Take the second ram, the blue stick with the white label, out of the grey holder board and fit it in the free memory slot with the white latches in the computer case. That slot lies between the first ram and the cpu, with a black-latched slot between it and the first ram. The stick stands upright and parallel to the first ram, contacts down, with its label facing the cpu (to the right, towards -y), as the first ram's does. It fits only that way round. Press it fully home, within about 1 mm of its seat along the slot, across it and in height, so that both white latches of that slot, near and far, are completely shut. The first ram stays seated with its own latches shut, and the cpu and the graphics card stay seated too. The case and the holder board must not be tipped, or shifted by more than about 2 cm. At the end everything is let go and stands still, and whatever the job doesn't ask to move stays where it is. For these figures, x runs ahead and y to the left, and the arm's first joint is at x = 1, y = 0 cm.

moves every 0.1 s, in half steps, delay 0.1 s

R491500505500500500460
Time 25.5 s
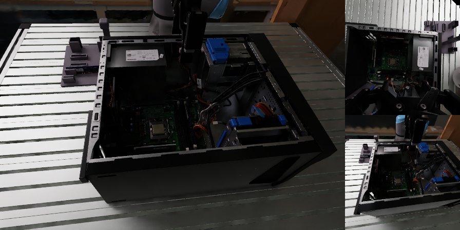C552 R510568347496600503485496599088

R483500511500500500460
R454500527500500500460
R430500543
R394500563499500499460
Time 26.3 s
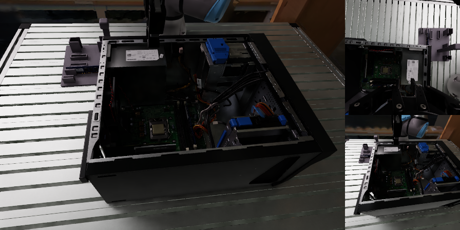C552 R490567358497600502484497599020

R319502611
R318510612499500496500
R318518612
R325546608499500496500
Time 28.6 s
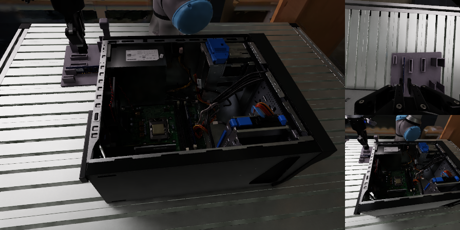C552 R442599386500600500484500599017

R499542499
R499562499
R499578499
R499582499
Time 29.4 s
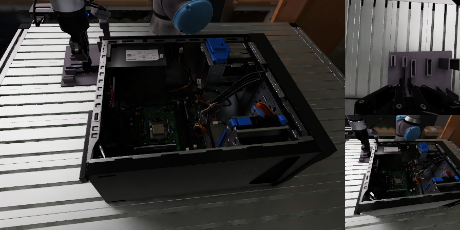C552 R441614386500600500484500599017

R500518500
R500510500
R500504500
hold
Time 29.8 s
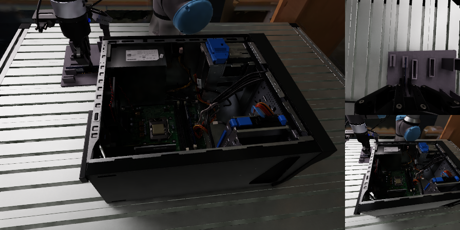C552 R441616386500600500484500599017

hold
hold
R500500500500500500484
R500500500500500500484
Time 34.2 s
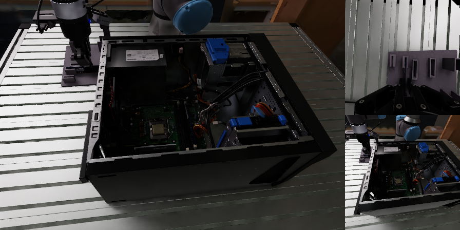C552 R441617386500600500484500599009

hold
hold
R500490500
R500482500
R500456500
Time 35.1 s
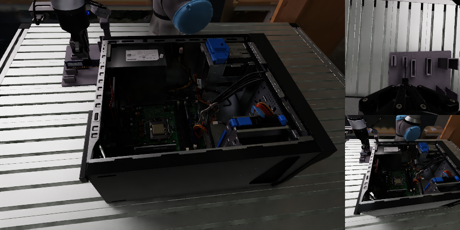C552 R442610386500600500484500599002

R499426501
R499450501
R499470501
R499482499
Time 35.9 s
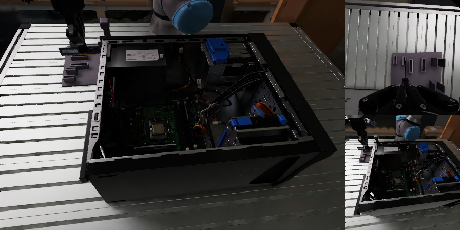C552 R442599386500600500484500599002

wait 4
R500492500
R500482500
R500456500
R500432500
R500392500501508499498
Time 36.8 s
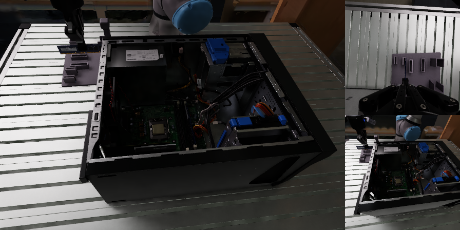C552 R442596386500600500484500599002

R503360500500514500498
R528338483500538500498
R551326467500558500498
R593356436500574500498
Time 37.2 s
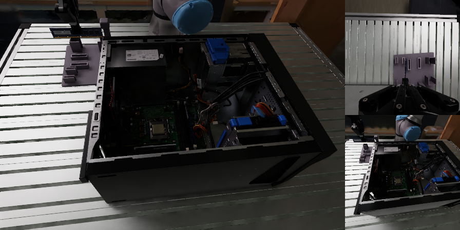C552 R443579385500600500494500600002

R628390411500586500498
R654432392499592499498
R670462380497594500498
R679482375497596500498
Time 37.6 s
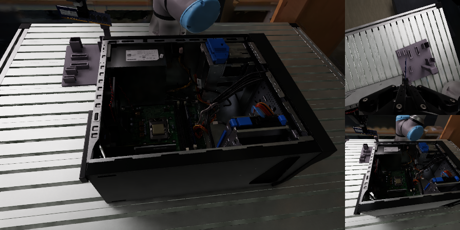C552 R455567376500600499525501597002

R683492371499596501498
R685498370500596500498
R686500368500596500498
R687502367499598501498
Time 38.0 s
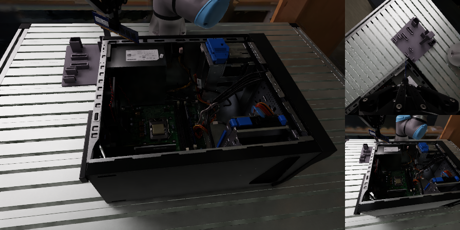C552 R479565358499600499564501577002

R689506365499598501498
R683534371499598501498
R674562376499598501498
R642612401500588500498
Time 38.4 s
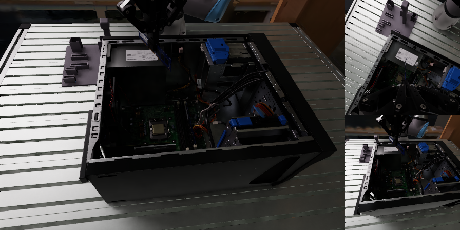C552 R498566344498600499587502550002

R609652423500578500498
R571678450501556501498
R542692475501536501498
R523678490501520501498
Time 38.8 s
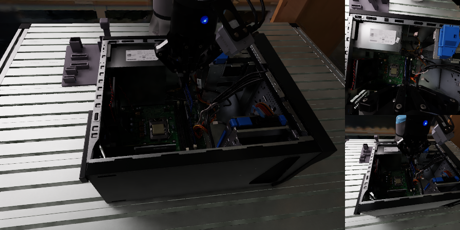C552 R513582334498600499598502519002

R511658498500510500498
R504624502
R503594503
R501564504
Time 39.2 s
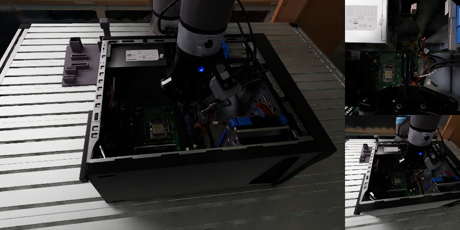C552 R515601332497600499599503513002

R501542504
R501528504
R500518503
R500512503
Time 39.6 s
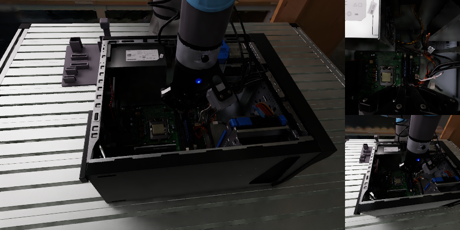C552 R515606332497600499599503512002

R501510501
R501508501
R501506501
R501504501
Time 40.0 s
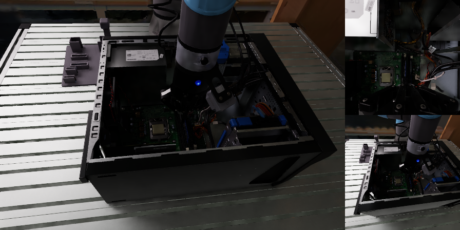C552 R515607332498600499599503512002

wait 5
R497502500
R497506500
R496510498
R496514496
R496516496
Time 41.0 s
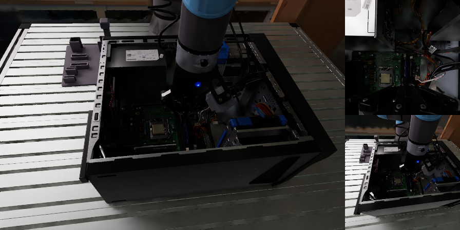C552 R515608333498600499599502512002

R497516497
R497516497
R497514500
R497514500
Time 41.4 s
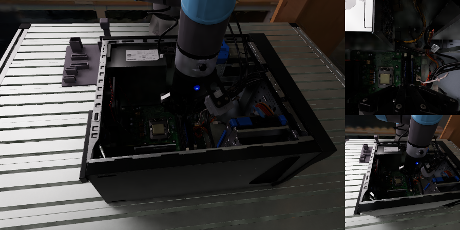C552 R515610332498600499599502512002

R497512500
R499510499
R499508499
R500508500
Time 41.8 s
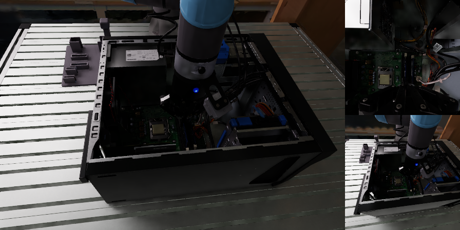C552 R514612332498600499599502512002

R500508500
R500506500
R500506500
R500504500
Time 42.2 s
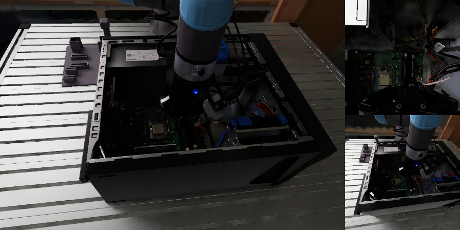C552 R514613332498600499599502512002

R500504500
R500504500
R500504500
R500504500
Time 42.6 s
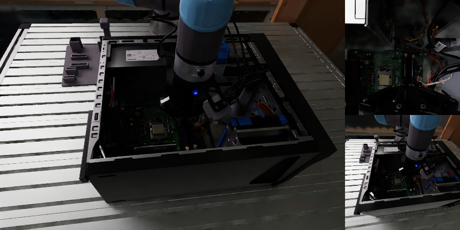C552 R514613332498600499599502512002

R500504500
R500504500
R500504500
R500506500
R500500500
hold
R500498500
R500496503
R500496503
R500496503500500500514
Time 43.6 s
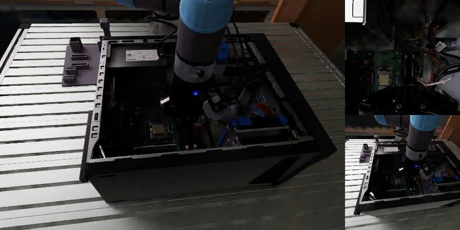C552 R514614332498600499599503512002

R499496501500500500506
R499488501500500500506
R500480500500500500506
R499454499500500500494
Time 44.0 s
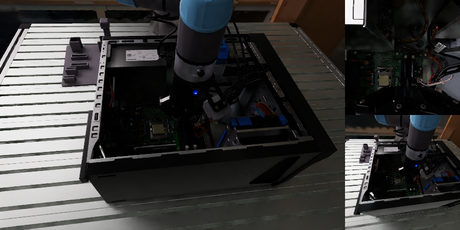C552 R515613333498600499599502512011

R497430497
R497394497
R497364497
R499342499500500497540
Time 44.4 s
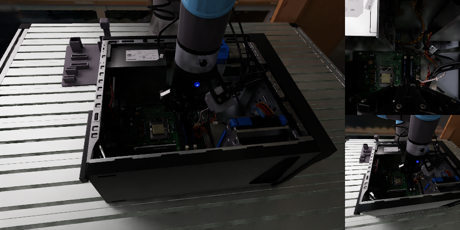C552 R514606333498600500599502512008

R499326499500500497540
R500336500502500496540
R500350500500500497540
R500384500500500497540
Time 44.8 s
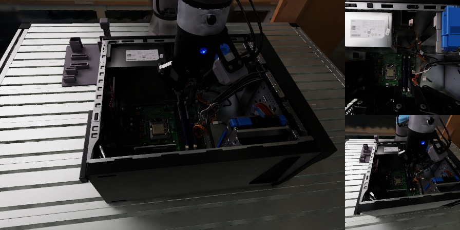C552 R514585332499600500599501512037

R500412500500500497540
R499442501499500499540
R497464500500500500539
R497478500500500500526
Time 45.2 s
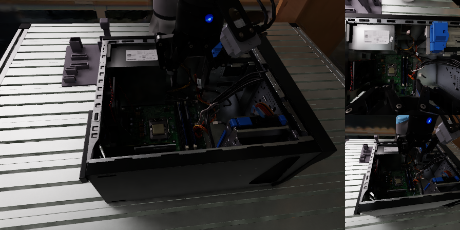C552 R515576333500600500599500512076

R499486499500500500511
R499490499
R499494499
R499494499
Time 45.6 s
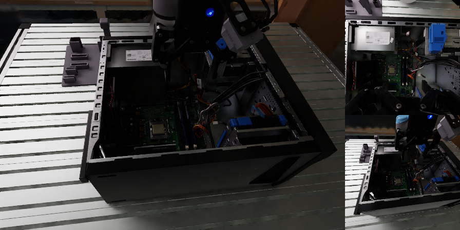C552 R515575333500600501599500512087

R499496499
R499496499
hold
hold
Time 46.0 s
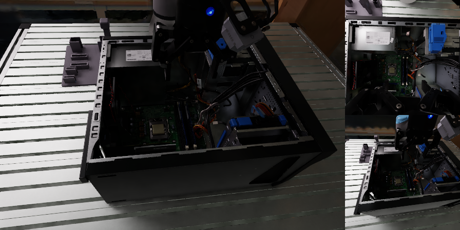C552 R515574332500600501599500512087

hold
hold
hold
hold
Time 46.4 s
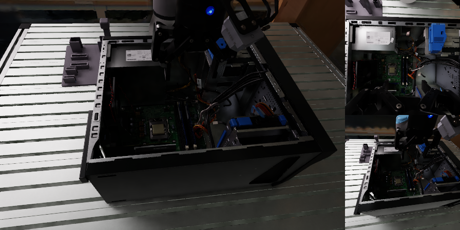C552 R514574332500600501599500512087

hold
hold
hold
hold
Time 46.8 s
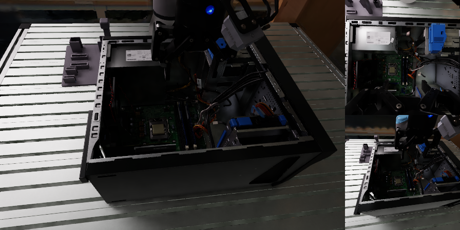C552 R514574332500600500599500512087

done
